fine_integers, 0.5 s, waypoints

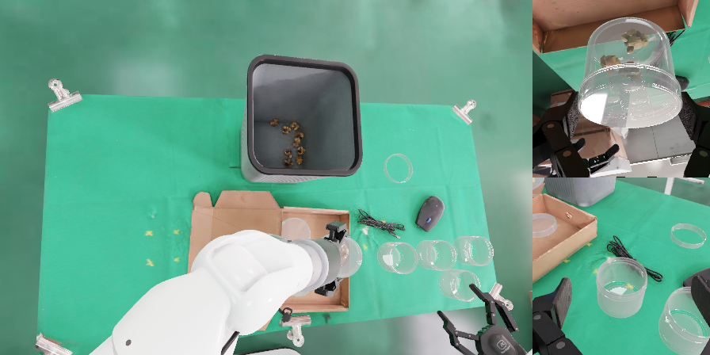R 291 -377 161, 82 45 -35, 50 -86 7, 97. L 402 -100 192, -4 -60 -80, 96 -24 13, 83. Camera 459 197 850, 16 -22 -96, -6 -98 21
29104,-37673,16135,-22997,-6748,-16330,9708,40170,-10029,19157,20716,15561,-5701,8310

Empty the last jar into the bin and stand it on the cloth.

31319,-31710,17340,-21315,-9664,-15038,9702,39162,-8861,20514,21895,13760,-5930,6600
